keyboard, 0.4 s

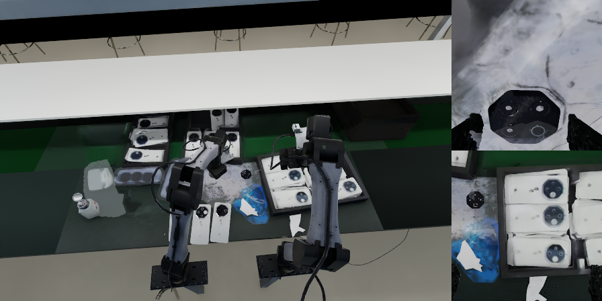R 227 687 432, -4 89 46, 100 -1 9, 94. L -75 965 539, -7 99 7, 65 10 -75, 62. Camera 999, -2 82 57, 100 2 0

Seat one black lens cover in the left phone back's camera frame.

L> s1 x10
